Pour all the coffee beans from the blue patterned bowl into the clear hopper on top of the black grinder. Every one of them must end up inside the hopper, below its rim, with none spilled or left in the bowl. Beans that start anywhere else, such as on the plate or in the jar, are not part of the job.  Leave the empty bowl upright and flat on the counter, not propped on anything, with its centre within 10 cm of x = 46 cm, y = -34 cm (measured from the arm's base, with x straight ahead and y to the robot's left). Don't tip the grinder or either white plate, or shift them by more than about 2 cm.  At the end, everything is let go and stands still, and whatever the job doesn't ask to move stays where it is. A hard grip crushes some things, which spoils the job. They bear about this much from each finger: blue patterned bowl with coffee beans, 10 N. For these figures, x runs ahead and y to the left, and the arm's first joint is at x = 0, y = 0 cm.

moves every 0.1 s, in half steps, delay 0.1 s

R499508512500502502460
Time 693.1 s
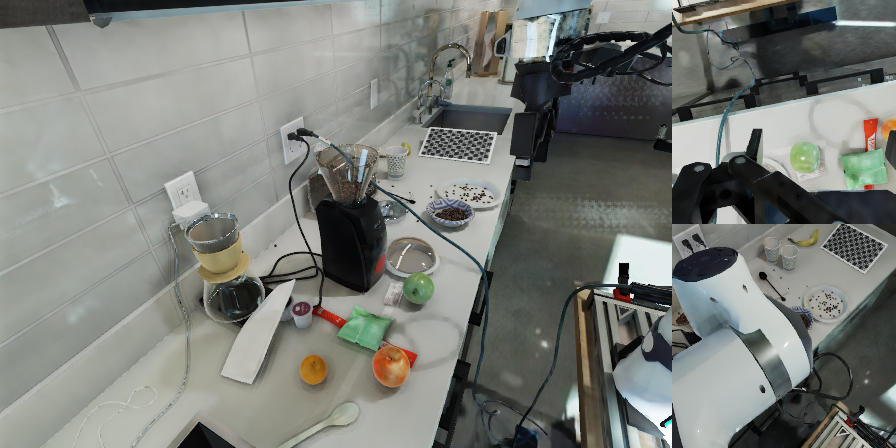C533 R575564376507599489435496424088e666495312

R501516524500502502460
R502534554500506504460
R500550584500508506465
R505568614500510508474
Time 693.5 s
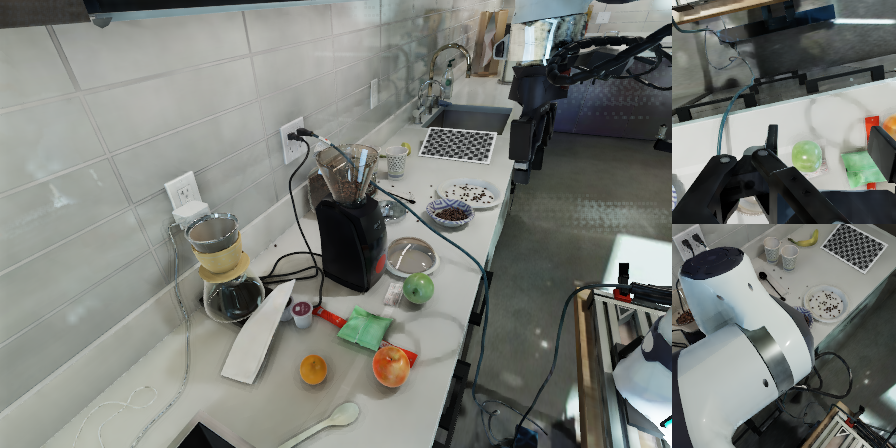C533 R575567380505599488433495426058e664493314

R506580632500510508483
R510586641500510508492
R510588643500510508500
R512588643500512508500
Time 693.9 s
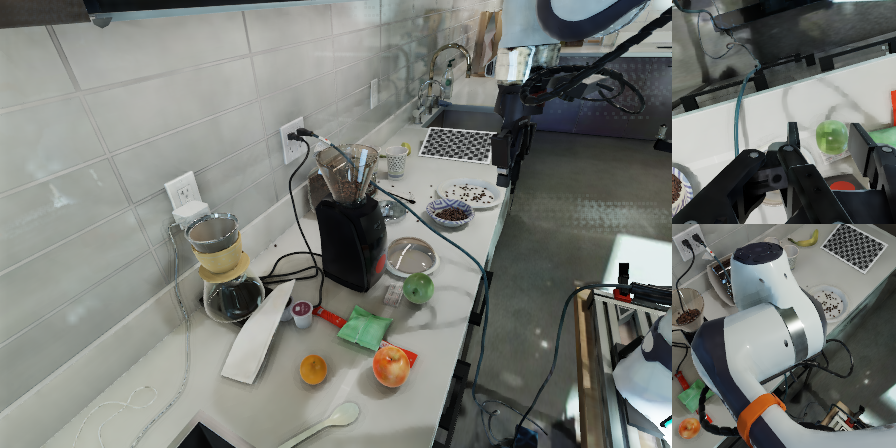C533 R576577396500599487429490430041e658490320

R514586643502512508500
R518584643500514510500
R518582641499516512500
R524582639497522516500
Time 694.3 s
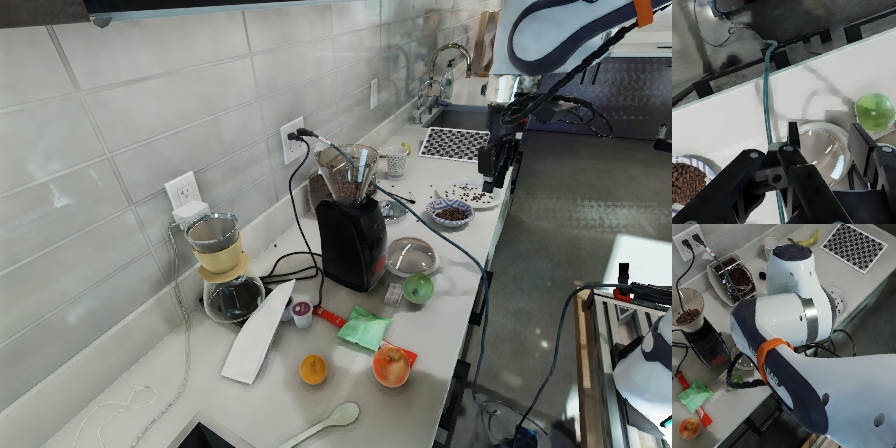C533 R579592417493599487424486437041e646486332

R530584639497526520500
R538584638497532524500
R546586636497536526500
R550584632497540530500
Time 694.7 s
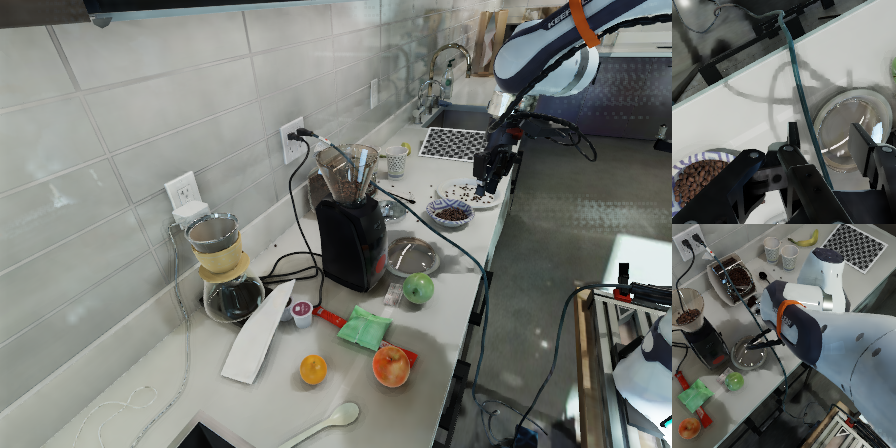C533 R585605434478597486417474450041e635486344

R550582628499544532500
R550578622499546532500
R549576618499548532500
R547572612499548530500
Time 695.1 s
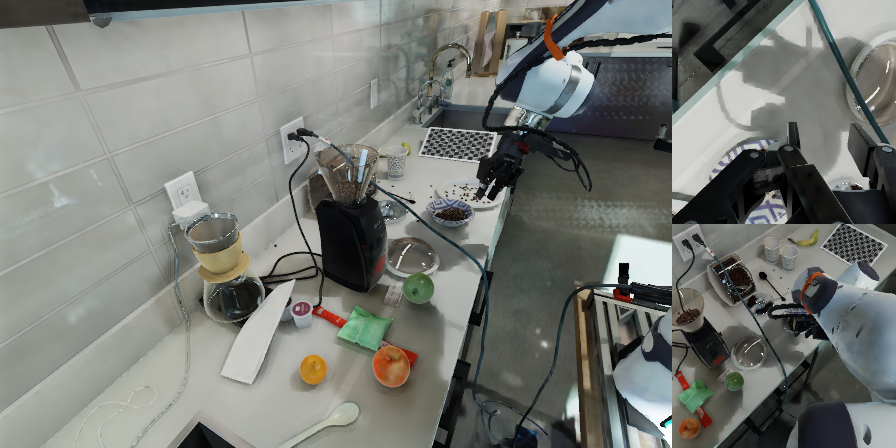C533 R592616450458590491414457473041e625489358

R545568608497546532500
R542564600496546534500
R540560598496544536500
R538558592496544536500
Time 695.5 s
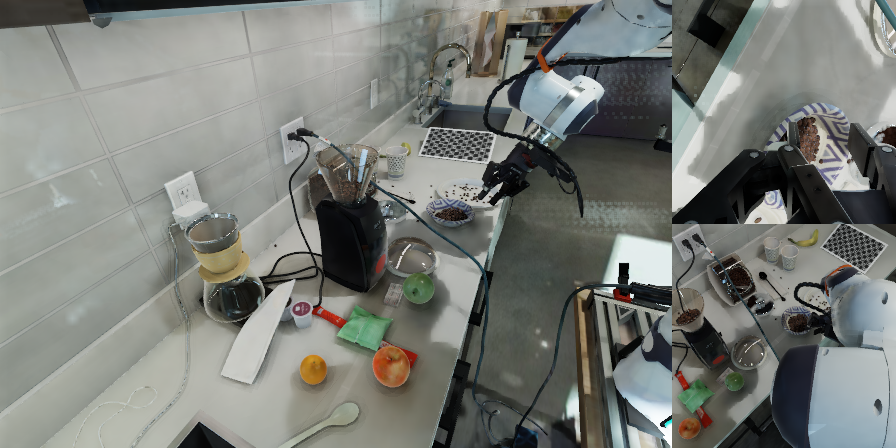C533 R598625461445583501417445494041e619495370

R536556590496542536500
R529544575497534530500
R521534563499526524500
R508516544499514516500
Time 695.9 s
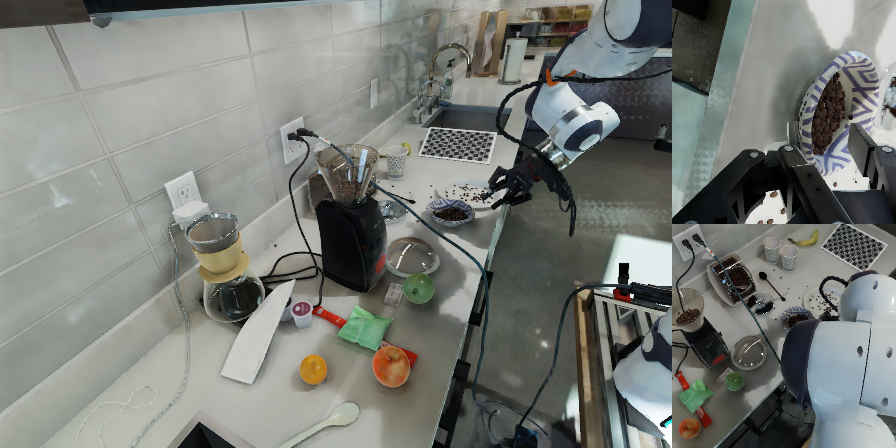C533 R605634472434574513427433513041e618503381

R499504530502506510500
R493494522504502508500
R491490518504502506500
R493490514504502506500
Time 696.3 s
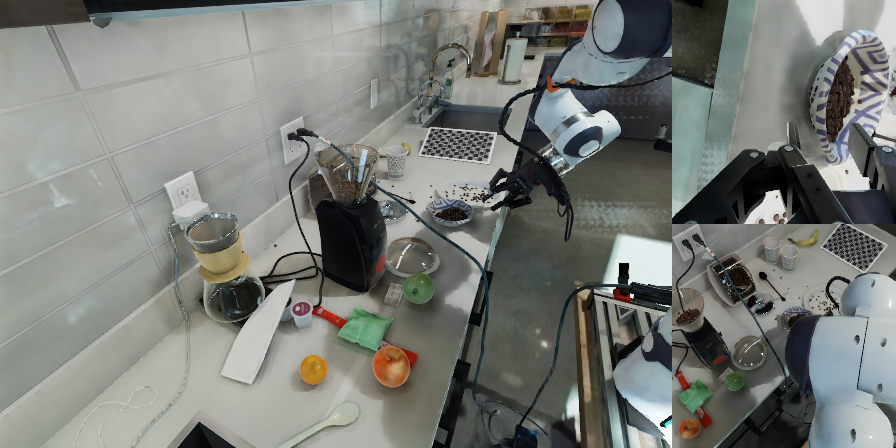C533 R606636475432572515430430517041e618506385

R495490512502500506500
R498492508
R500496506
hold
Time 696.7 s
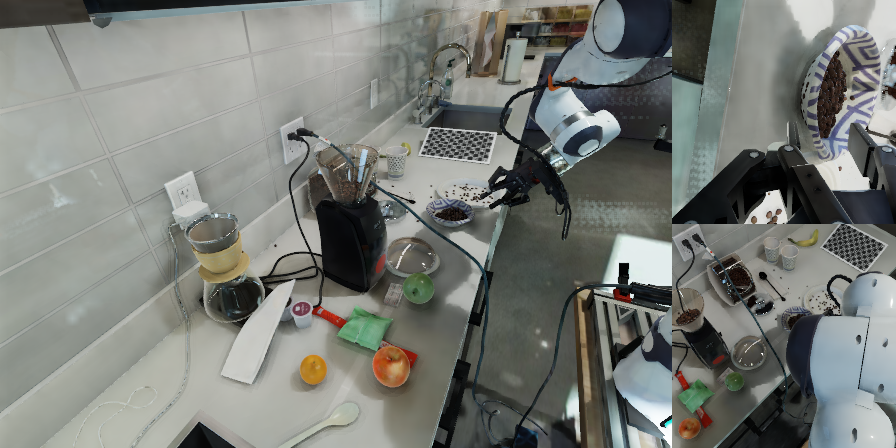C533 R605635476430570516432429516041e619506386

hold
hold
hold
hold
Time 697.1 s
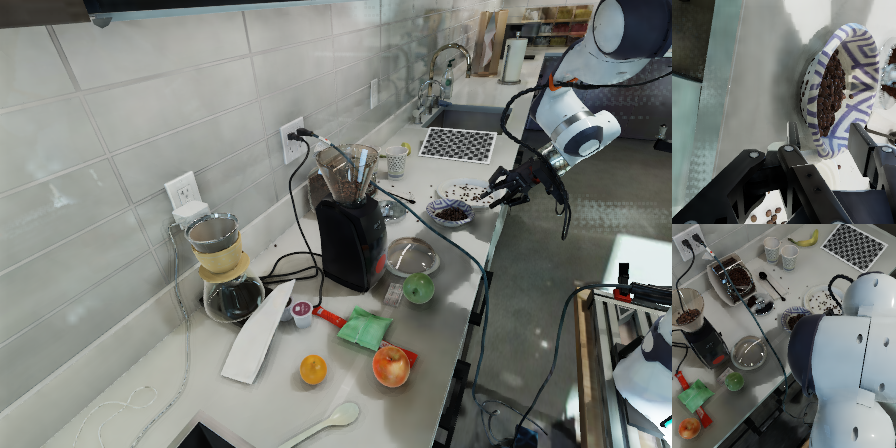C533 R605635476430570516432428516041e619506386

hold
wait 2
R496504500502502498488
R492510500502502498488
R484522499500500498489
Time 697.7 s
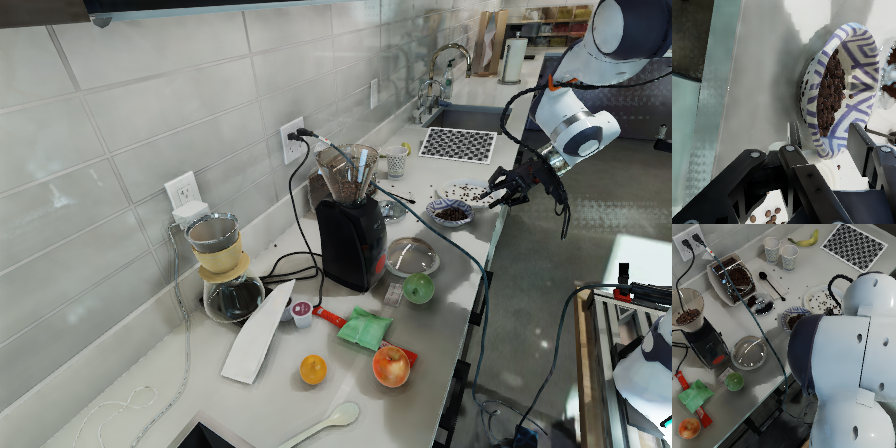C533 R605635477430569516433428516030e619507386

R478534497
R474540499
R474542503
R476540505
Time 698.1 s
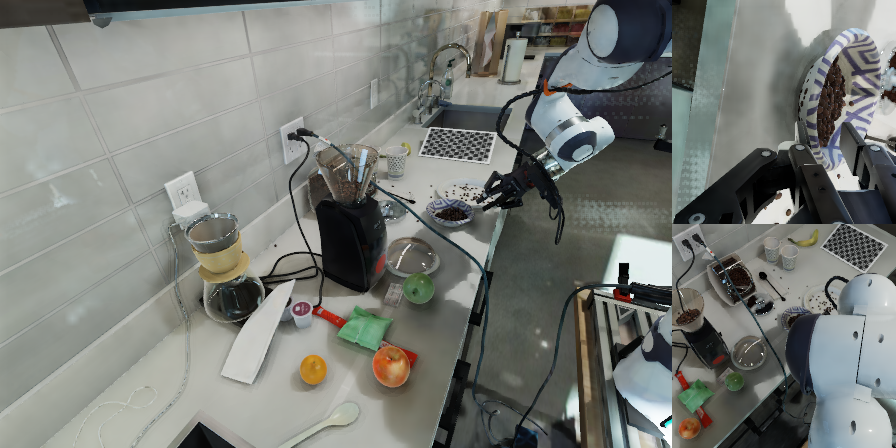C533 R601639476428568515434427516029e618508388

R478538509502502494500
R480536509502504492500
R481534511502504492500
R484532509500502492500
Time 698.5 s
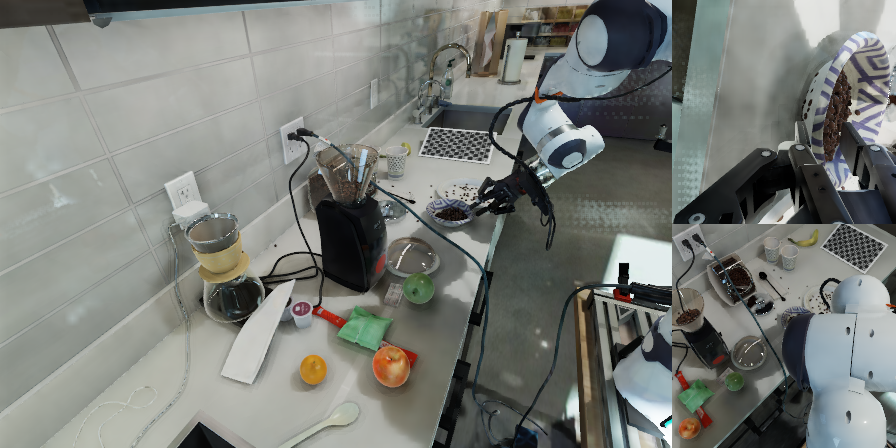C533 R596643476428568516434426516029e616511390

R484530509500502492500
R487526511500502492493
R488524509500502492493
R494520508502502492495
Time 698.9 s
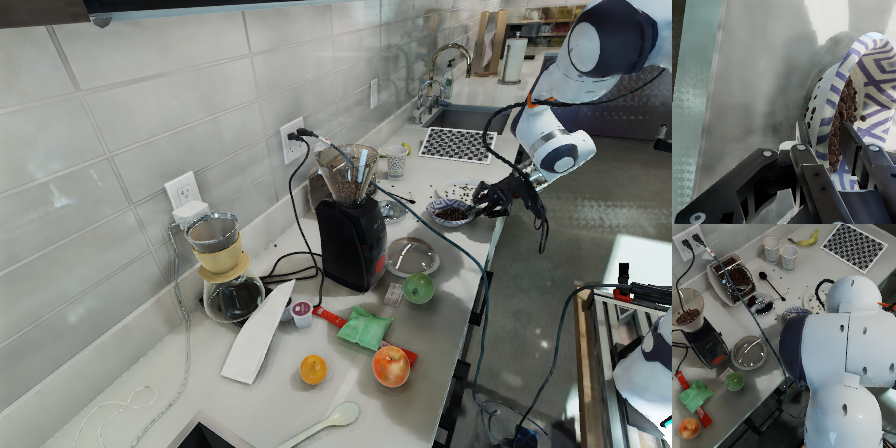C533 R594646477428568515434427516024e614513391

R500514506502502492500
R504512506502502492500
R506508504500502492500
R506508504500502492500
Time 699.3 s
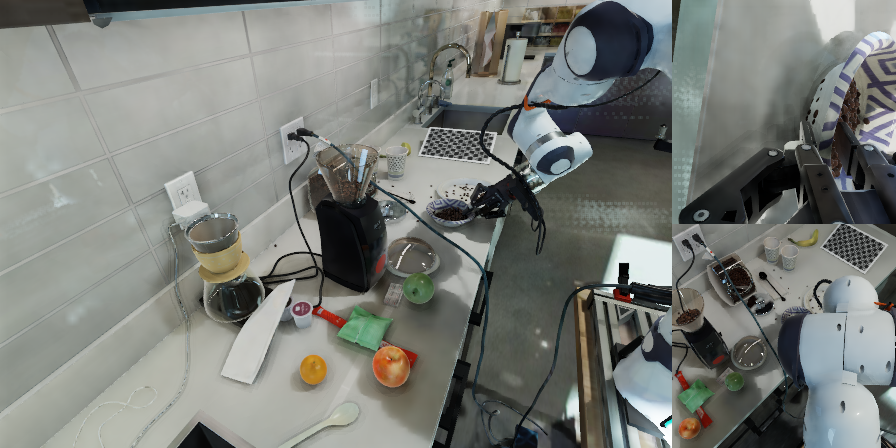C533 R593647477428568515434427516022e614514392

R506508504500502492500
R504506502500502494500
R500504500
hold
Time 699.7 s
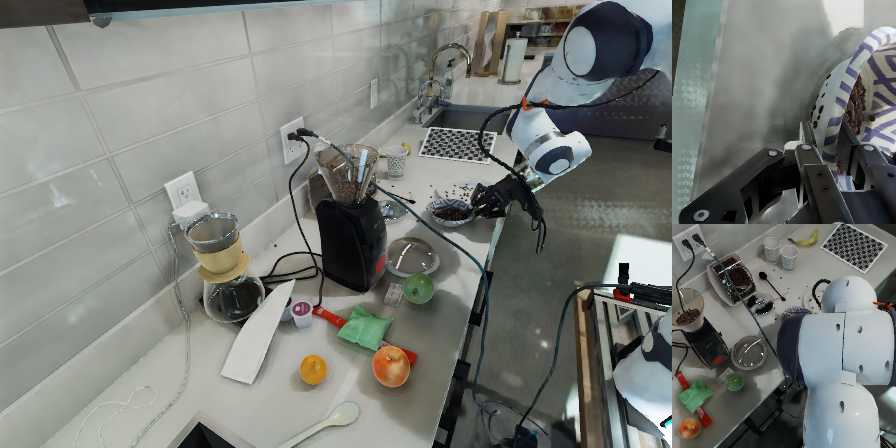C533 R593648478430570516432428515022e613514392

hold
hold
hold
hold
R500500498498502502494
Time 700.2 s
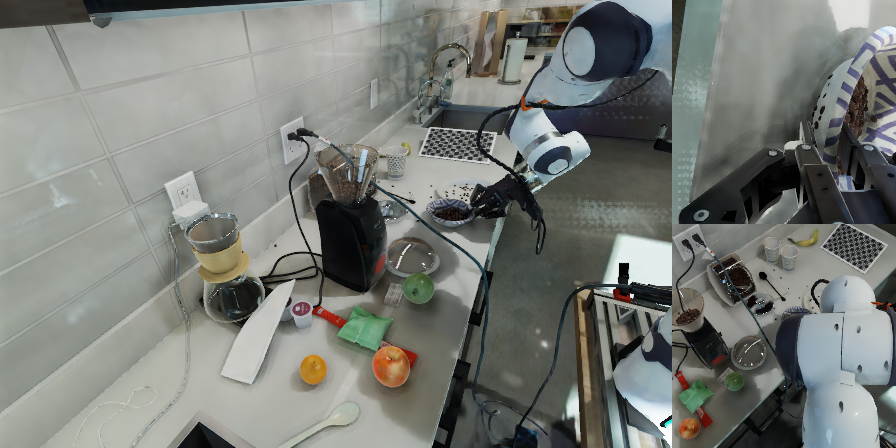C533 R593648478431570516431429516022e613514392

R500500498500502500494
R500500498500500500495
R502500498
hold
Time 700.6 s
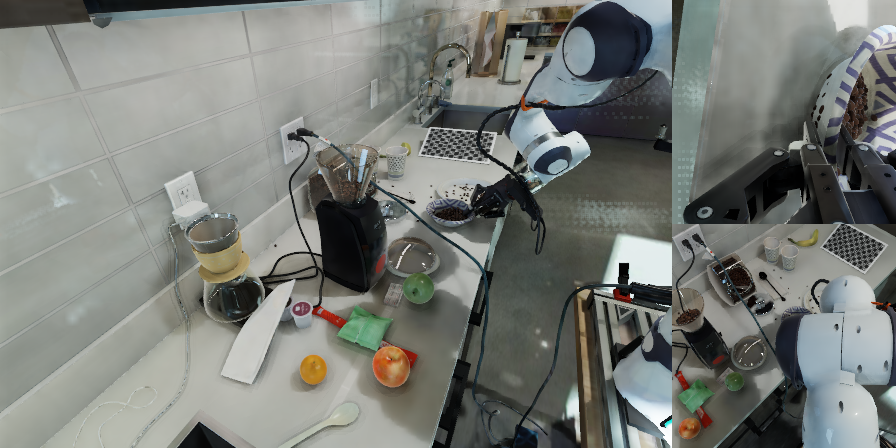C533 R593648478431570517432429516016e613514392

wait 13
R500500498500500500507
R500500498500500500507
R500498498500500500506
hold
hold
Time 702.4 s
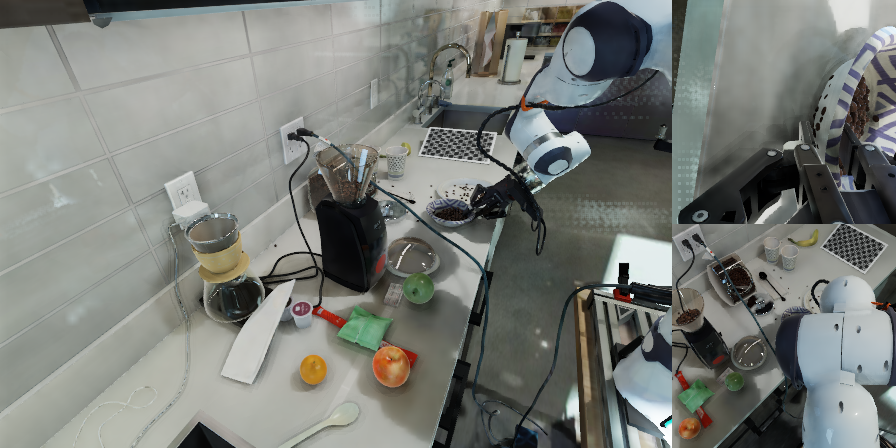C533 R593648478431570516432429517023e613514392

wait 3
R500498500500500500493
R500498500500500500493
R500498500500500500494
hold
hold
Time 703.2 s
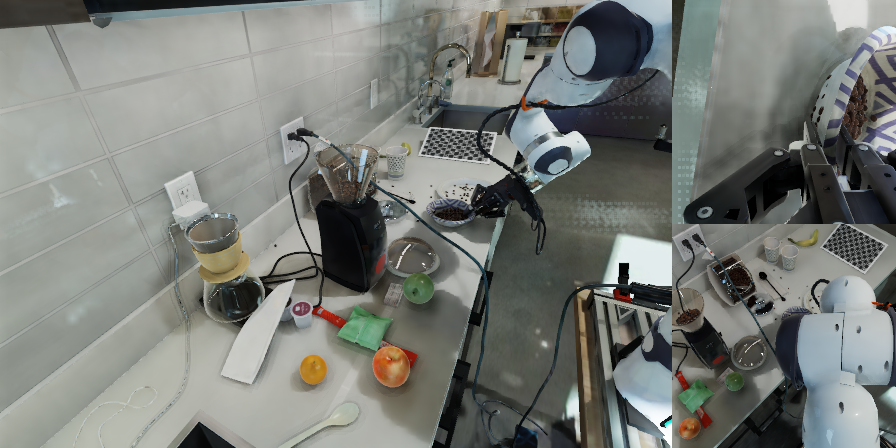C533 R593648478431570517432429516016e613513392

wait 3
R500500500500500500494
R500500500500500500494
R500500500500500500495
hold
hold
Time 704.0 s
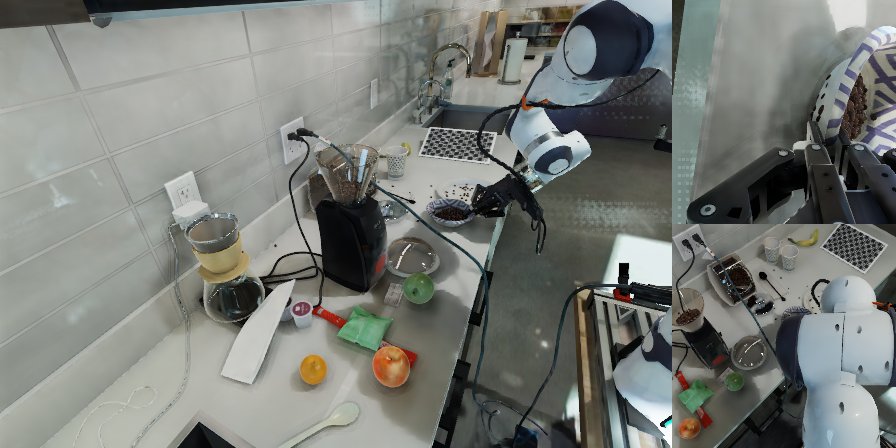C533 R593647478431570517432429516011e613513391

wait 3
R500502500500500500506
R498502500500500500506
R500502500500500500505
hold
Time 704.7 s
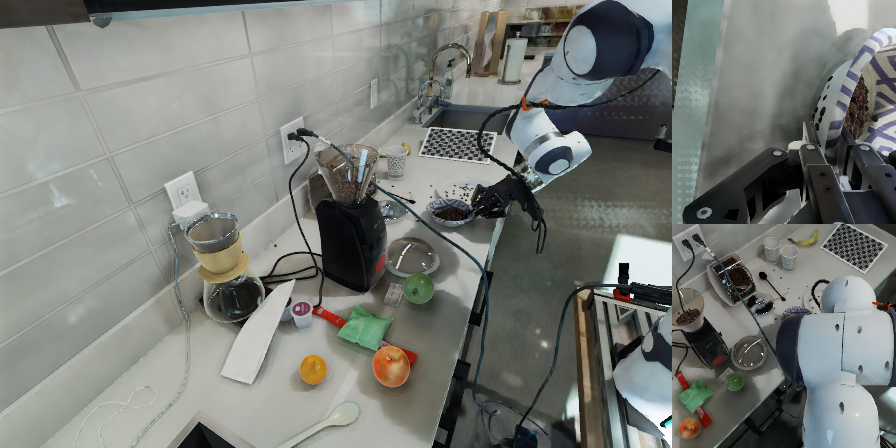C533 R594648477431570516432429517017e613513391

hold
hold
R498498504
R498498504
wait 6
R500500502500500500506
R500500500500500500506
R500502500500500500506
hold
